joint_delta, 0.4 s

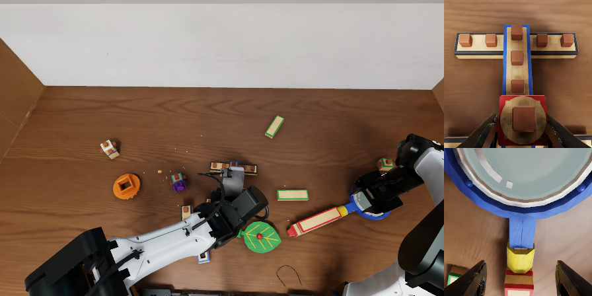R joints -27 107 75 -68 -9 38, 272 -368 70, -7 22 -97, -92 -40 -2, 48. L joints -56 95 50 -12 -31 -41, 293 -4 78, 69 -6 -72, -8 -100 2, 31. Camera 54 4 754, 49 3 -87, 3 -100 -2

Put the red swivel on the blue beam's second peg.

R500500500500500500501 L496505494503487493469
